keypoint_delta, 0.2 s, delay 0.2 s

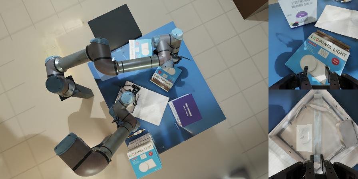R -2 1381 69, 14 99 6, -40 0 91, 18. L 280 1326 315, 2 88 -47, -100 1 -3, 45. Camera 1420, 0 100 10, 100 0 0

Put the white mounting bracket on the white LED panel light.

R500501500505499487494499513 L500500500504500501495500500
